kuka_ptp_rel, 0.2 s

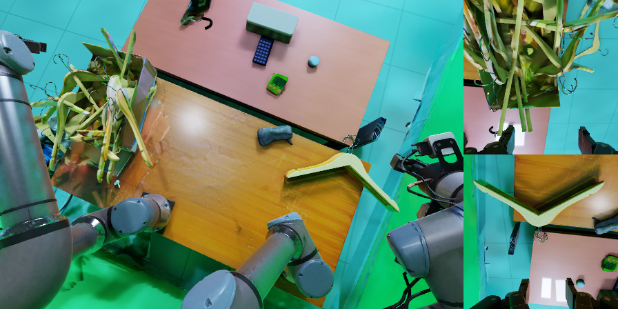R joints 44 -125 110 -95 -70 -43, 377 -374 430, 48 0 -88, -2 100 -1, 45. L joints 127 -100 94 -109 -106 34, 378 661 441, 48 0 -87, 0 100 1, 74. Camera 152 16 1030, 17 6 -98, 31 -95 0

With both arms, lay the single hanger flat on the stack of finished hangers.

R: PTP_REL {A1 0.00, A2 -0.01, A3 0.08, A4 -0.15, A5 0.06, A6 -0.06}
R: GRIP(45.2)
L: PTP_REL {A1 0.01, A2 0.03, A3 -0.06, A4 0.06, A5 -0.11, A6 -0.16}
L: GRIP(74.1)
